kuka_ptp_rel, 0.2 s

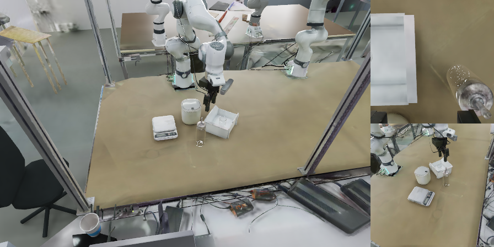R joints 7 13 -2 -104 -1 118 -44, 621 47 248, 0 -1 -100, 77 -64 1, 64. Camera 1590 -277 1051, -72 13 -68, 18 98 0

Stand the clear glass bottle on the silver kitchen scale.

PTP_REL {A1 -2.64, A2 4.08, A3 -1.17, A4 7.87, A5 0.58, A6 -3.76, A7 -3.92}
